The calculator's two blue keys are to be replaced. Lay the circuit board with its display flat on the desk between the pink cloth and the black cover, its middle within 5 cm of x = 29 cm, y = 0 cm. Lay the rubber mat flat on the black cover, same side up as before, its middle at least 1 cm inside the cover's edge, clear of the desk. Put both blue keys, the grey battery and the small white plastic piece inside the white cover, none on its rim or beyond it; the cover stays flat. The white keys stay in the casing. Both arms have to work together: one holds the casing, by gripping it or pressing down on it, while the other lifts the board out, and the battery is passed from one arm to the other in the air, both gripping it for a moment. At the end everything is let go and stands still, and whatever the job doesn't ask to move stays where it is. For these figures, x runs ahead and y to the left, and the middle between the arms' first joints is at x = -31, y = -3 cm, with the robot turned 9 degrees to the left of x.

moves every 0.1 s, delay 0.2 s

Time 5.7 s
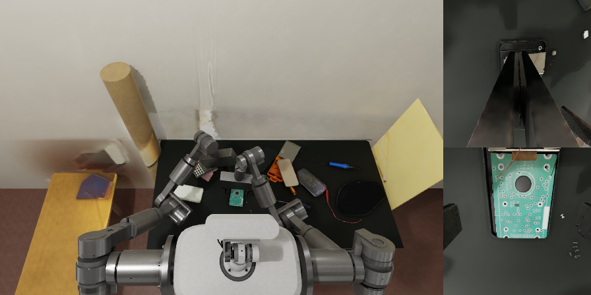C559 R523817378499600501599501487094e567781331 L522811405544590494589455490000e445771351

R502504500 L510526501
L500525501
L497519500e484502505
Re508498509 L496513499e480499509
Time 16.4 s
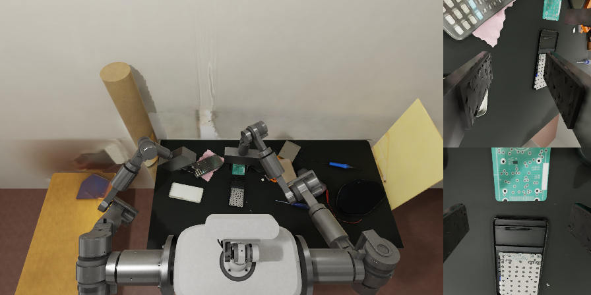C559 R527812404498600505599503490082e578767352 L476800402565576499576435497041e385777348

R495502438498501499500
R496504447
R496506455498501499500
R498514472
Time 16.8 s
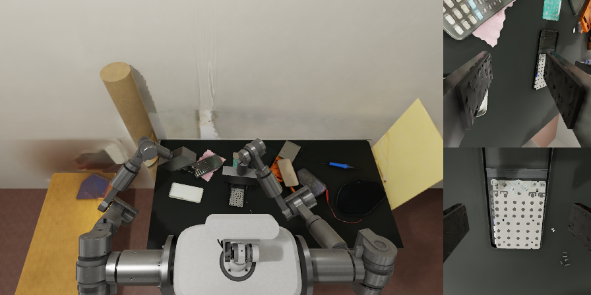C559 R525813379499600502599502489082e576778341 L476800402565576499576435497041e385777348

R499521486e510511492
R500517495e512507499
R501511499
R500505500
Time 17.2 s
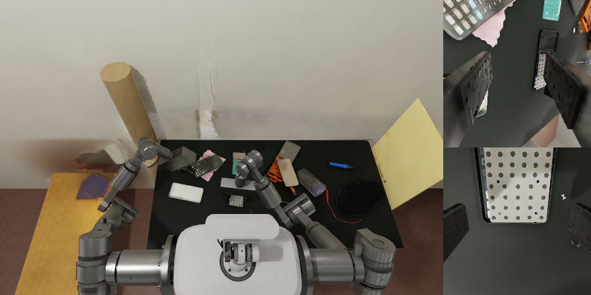C559 R524819371499600501599501488082e577783336 L476800402565576499576435497041e385777348

hold
hold
hold
R500505500500500500492
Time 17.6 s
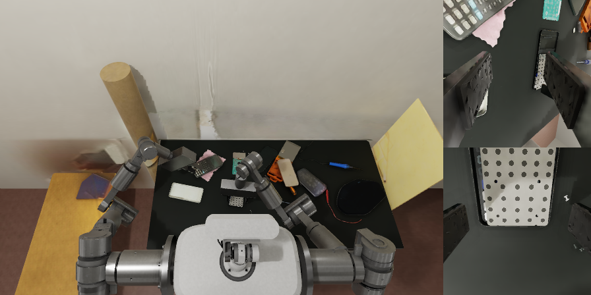C559 R524820371499600501599501488082e578784335 L476800402565576499576435497041e385777348

R500511499500500500492
R500514498
R500514499
R500511499e508502503
R500508500e508500505
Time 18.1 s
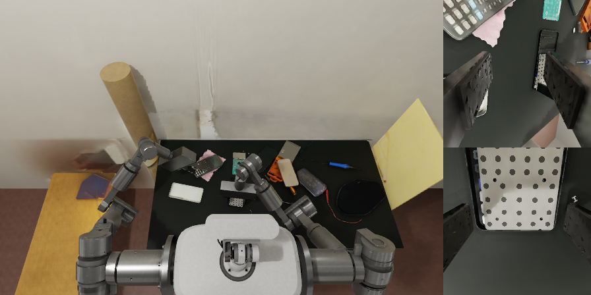C559 R523825370499600501599501488074e579785334 L476800402565576499576435497041e385777348

R501504500
hold
hold
hold
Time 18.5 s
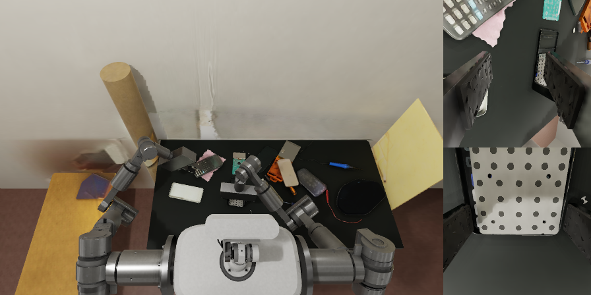C559 R523828370499600500599501488074e581786334 L476800402565576499576435497041e385777348

R500500500500500500486
R500500501500500500486
R500500500500500500494
R500500500500500500495
R500500500500500500495
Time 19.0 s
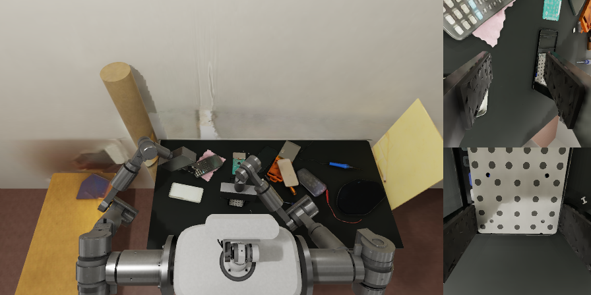C559 R523828370499600500599501488066e581786334 L476800402565576499576435497041e385777348

R500497500500500500505
R500495500
R500489500
R500483500
R499484501
R499488501e502492511
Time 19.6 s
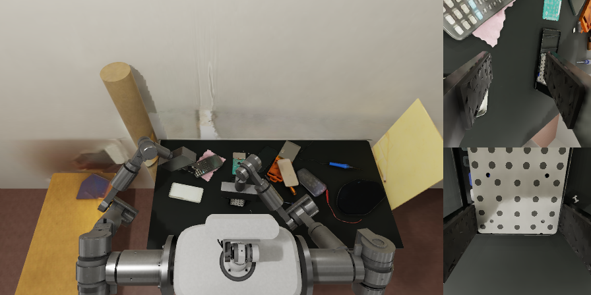C559 R525824370500600500599500487066e581785336 L476800402565576499576435497041e385777348

R500493500e504494509
R500497501
hold
hold
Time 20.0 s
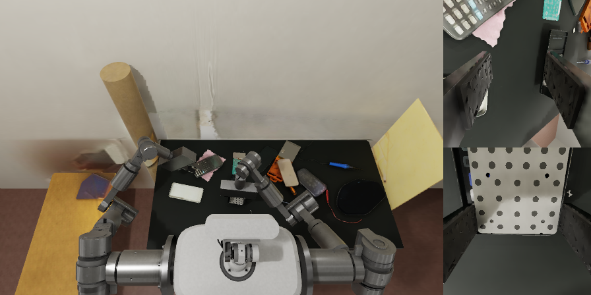C559 R524821370499600500599501488066e581783338 L476800402565576499576435497041e385777348

hold
R500507500
R500513500500500499500
R500514499
R500513499
R500511500
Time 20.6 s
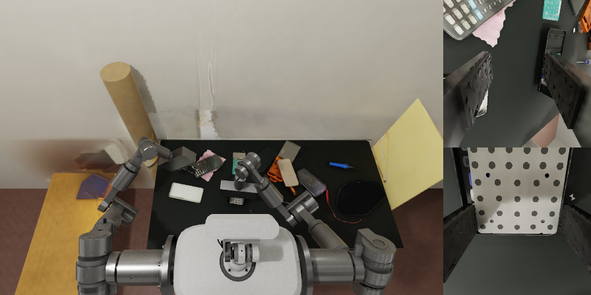C559 R523824370500600500599500488066e581784338 L476800402565576499576435497041e385777348

R500508500e506500504
R500504500e505498505
hold
R500500500500499500514
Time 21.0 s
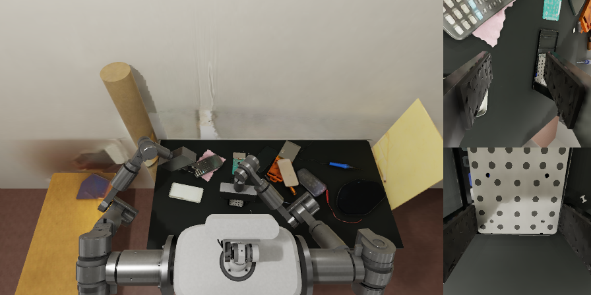C559 R523828370500600500599500488066e583785337 L476800402565576499576435497041e385777348

R499500500500500500507
hold
hold
hold
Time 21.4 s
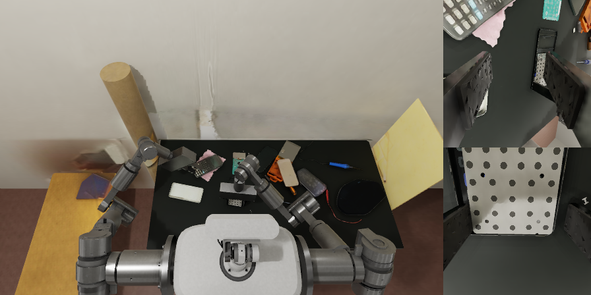C559 R523828370500600500599500488073e583784338 L476800402565576499576435497041e385777348

hold
R498496500
R497493501500500499500
R497498501
R498504500
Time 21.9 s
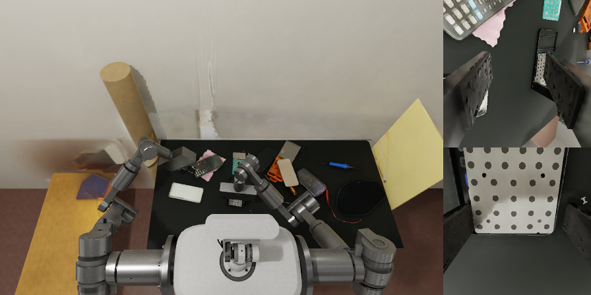C559 R523827370501600500599499488073e583784338 L476800402565576499576435497041e385777348

R499503500
Re502498504
hold
hold
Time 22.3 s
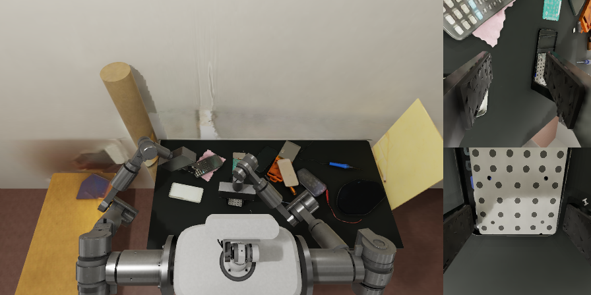C559 R522827370501600500599499488073e582783339 L476800402565576499576435497041e385777348

hold
hold
R500501500
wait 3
R500500500500500500487
R500500500500500500487
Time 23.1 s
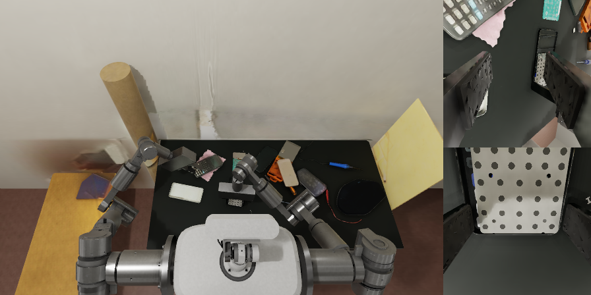C559 R522827370501600500599499488073e582783339 L476800402565576499576435497041e385777348

hold
hold
hold
R500500499500500500506
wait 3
R500497501
R500495500
R500489500
R500483500
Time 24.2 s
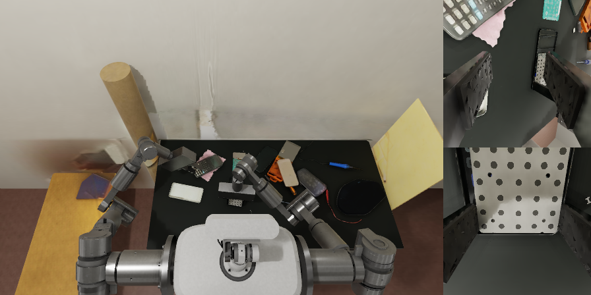C559 R522827370501600500599499488065e582783339 L476800402565576499576435497041e385777348

R499484500
R499488500
R500494500
R500498500
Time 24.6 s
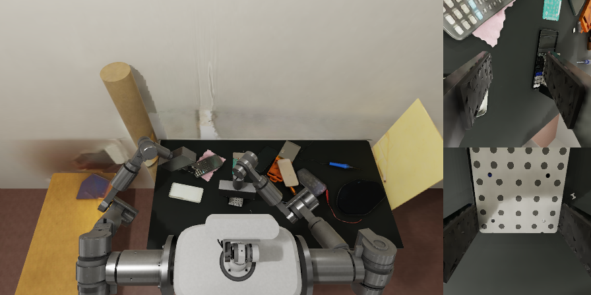C559 R523821370502600500599498487065e581781341 L476800402565576499576435497041e385777348

hold
hold
R504500506500501500500
R507500513500504500500
R516499527501509500500
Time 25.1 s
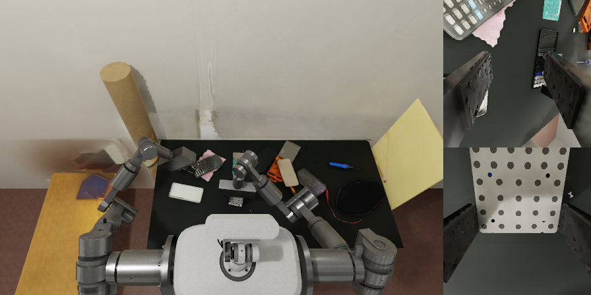C559 R523820371501600500599499487065e582780342 L476800402565576499576435497041e385777348

R524499539501513500500
R532499550502516500500
R535499556502518500500
R536499558502519500500
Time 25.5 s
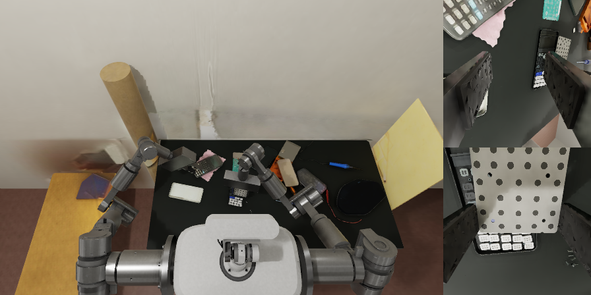C559 R532820385501600501596499471065e587777347 L476800402565576499576435497041e385777348

R536498558502518500500
R534498554502517500500
R531498549501516499500e502483513
R525501541501513499500e498486510
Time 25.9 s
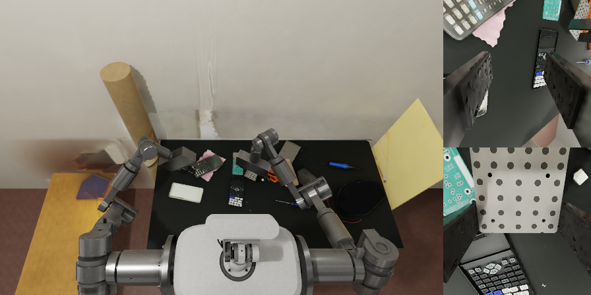C559 R547820409502600503584500446065e593771354 L476800402565576499576435497041e385777348

R520505533501511500500
R512512519501506500500
R505517508
R500514502
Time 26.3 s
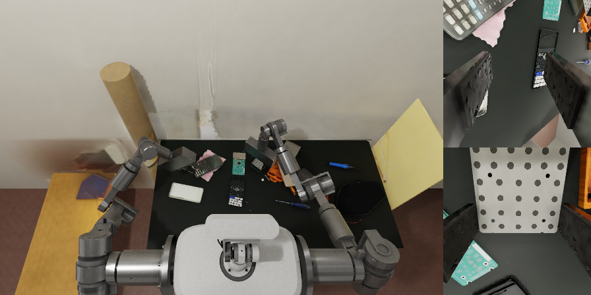C559 R556822423503600505575501433064e594766358 L476800402565576499576435497041e385777348

R500511500e494505494
R500505500500500500514e493504495
R499500499500500500512
hold
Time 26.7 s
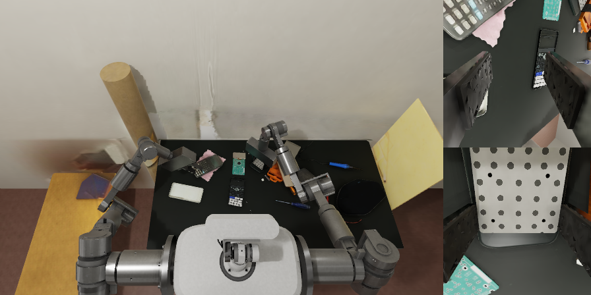C559 R556826424503600505574501433072e593767357 L476800402565576499576435497041e385777348

hold
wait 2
R501494500
R501487500
R504480494499490501464
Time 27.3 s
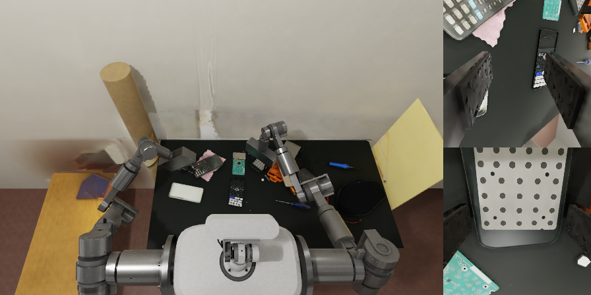C559 R556826423503600504575500433077e593768357 L476800402565576499576435497041e385777348

R507476489499480501463
R511486483499472500482
R513496479499467500500e517516491
R515500478499466501500e518517489
